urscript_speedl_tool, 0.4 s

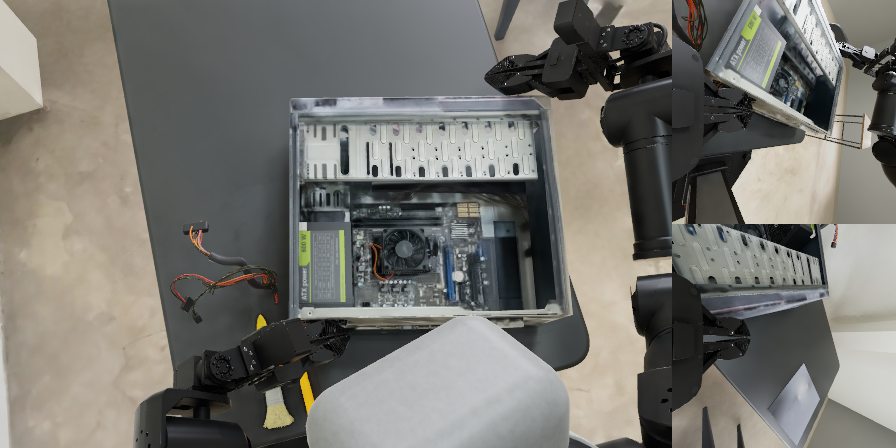R 257 997 496, -67 70 23, 31 -1 95, 0. L 10 1004 74, 71 65 26, 36 -3 -93, 0. Camera 1141, 0 97 24, 100 0 0

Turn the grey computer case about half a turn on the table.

speedl(in_tool([-0.048, 0.016, -0.047, 0.03, 0.02, -0.04]), a=5) # right
rq_move(255) # right
speedl(in_tool([0.001, -0.088, 0.008, 0.08, -0.26, -0.09]), a=5) # left
rq_move(255) # left
